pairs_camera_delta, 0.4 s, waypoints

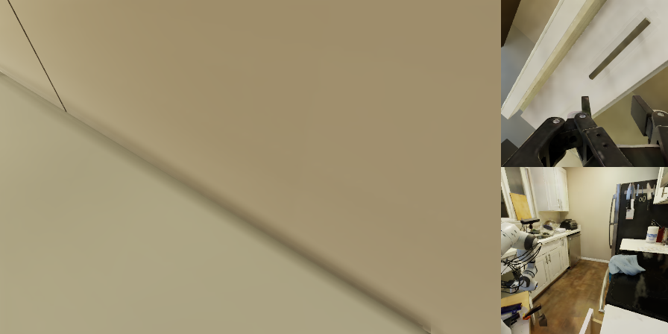R 305 -15 1947, 18 -78 61, 68 54 50, 45. Camera 1119, 0 -75 -66

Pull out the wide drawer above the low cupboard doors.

position x=+8 y=-49 z=+33 rotation rx=+4.2 ry=-10.9 rz=+12.4 grip=+1
